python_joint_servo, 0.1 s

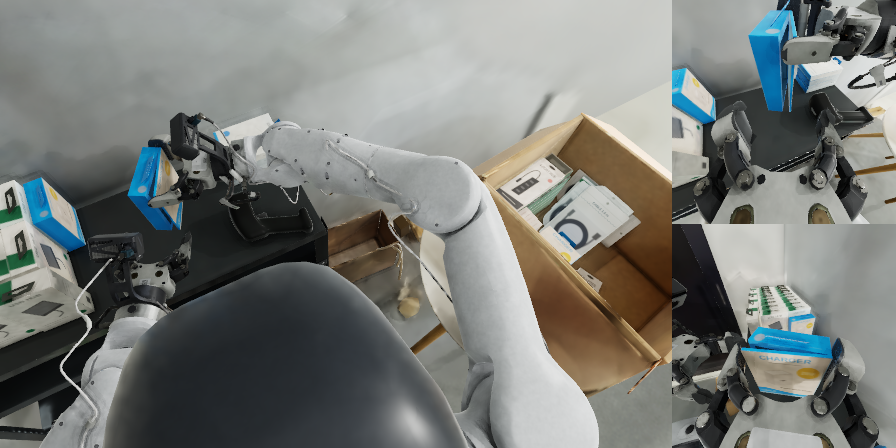R joints -160 72 142 -58 9 -39 -28, 607 52 460, 29 96 3, 96 -29 1, 113. L joints 47 -47 -42 -123 45 35 -33, 516 82 399, 90 -38 -21, -39 -92 0, 87. Camera 77 -36 1081, 41 -22 -88, -48 -88 0
right.servo_j([-2.799, 1.256, 2.476, -1.010, 0.165, -0.679, -0.496])
right.gripper.move(0.113)
left.servo_j([0.817, -0.825, -0.741, -2.154, 0.787, 0.615, -0.576])
left.gripper.move(0.087)

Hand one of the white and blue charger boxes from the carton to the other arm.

right.gripper.move(0.102)
left.servo_j([0.805, -0.843, -0.735, -2.125, 0.788, 0.604, -0.575])
